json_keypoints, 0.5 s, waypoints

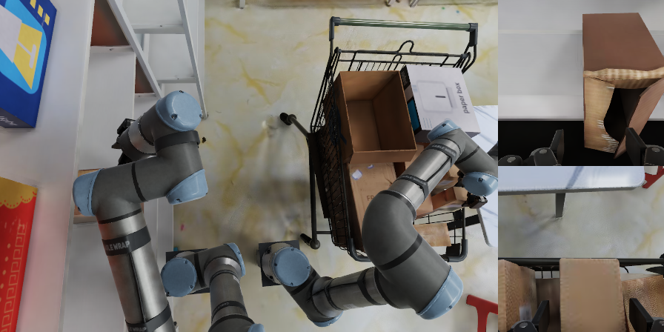R 179 -822 853, -29 -15 -94, -95 15 27, 75. L 312 273 1138, -1 64 -77, -100 -2 0, 60. Camera 74 3 1863, 26 -7 -96, -9 -99 5
{"right": {"points": [213.9, -804.3, 966.4, 223.7, -829.5, 840.2, 133.4, -815.0, 866.1]}, "left": {"points": [313.3, 195.6, 1230.1, 271.8, 272.0, 1138.2, 351.9, 273.3, 1138.0]}}

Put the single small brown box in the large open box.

{"right": {"points": [211.8, -803.9, 963.1, 202.5, -826.2, 842.4, 150.3, -817.7, 857.4]}, "left": {"points": [313.2, 195.6, 1230.0, 271.9, 271.9, 1138.1, 351.6, 273.2, 1137.9]}}
